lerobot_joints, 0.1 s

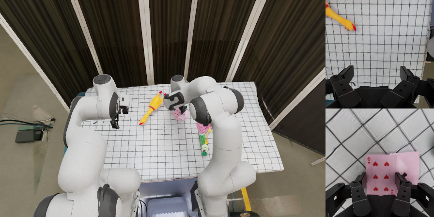R joints 13 32 3 -117 -9 144 17, 553 -102 19, -6 -8 -100, -63 -77 10, 53. L joints 1 -41 0 -155 0 113 46, 326 257 298, 0 0 -100, -100 0 0, 85. Camera -198 30 1210, 54 -1 -84, -3 -100 0
{"right_j1.pos": 12.7, "right_j2.pos": 31.5, "right_j3.pos": 3.0, "right_j4.pos": -117.2, "right_j5.pos": -8.6, "right_j6.pos": 143.8, "right_j7.pos": 17.1, "right_grip.pos": 62, "left_j1.pos": 1.1, "left_j2.pos": -41.1, "left_j3.pos": 0.2, "left_j4.pos": -154.5, "left_j5.pos": 0.1, "left_j6.pos": 113.2, "left_j7.pos": 46.1, "left_grip.pos": 100}

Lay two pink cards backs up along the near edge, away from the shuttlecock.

{"right_j1.pos": 12.4, "right_j2.pos": 31.4, "right_j3.pos": 3.0, "right_j4.pos": -117.5, "right_j5.pos": -8.3, "right_j6.pos": 143.3, "right_j7.pos": 16.9, "right_grip.pos": 50, "left_j1.pos": 1.1, "left_j2.pos": -41.1, "left_j3.pos": 0.2, "left_j4.pos": -154.5, "left_j5.pos": 0.1, "left_j6.pos": 113.2, "left_j7.pos": 46.1, "left_grip.pos": 100}
